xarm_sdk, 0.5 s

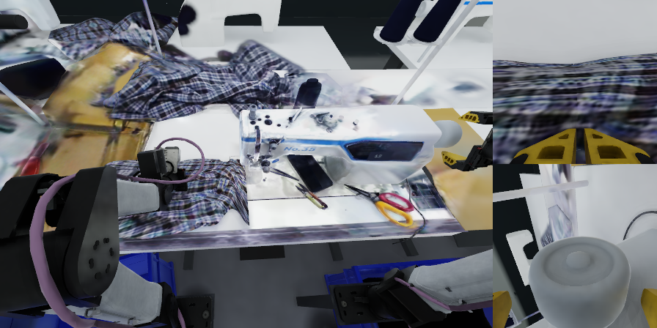R 358 -527 199, 86 10 -49, -50 5 -86, 94. L 382 277 21, 71 -1 -71, -1 -100 0, 5. Camera 20 83 596, 56 -5 -82, -6 -100 3
right.set_servo_cartesian([358.2, -527.3, 199.2, -119.7, 5.2, -86.4])
right.set_gripper_position(842)
left.set_servo_cartesian([382.5, 277.2, 21.4, -179.8, -45.1, -0.9])
left.set_gripper_position(47)

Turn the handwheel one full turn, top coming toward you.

right.set_servo_cartesian([368.5, -521.8, 179.4, -149.8, 6.7, -88.7])
right.set_gripper_position(850)
left.set_servo_cartesian([382.6, 277.3, 18.7, -180.0, -44.4, -0.7])
left.set_gripper_position(43)
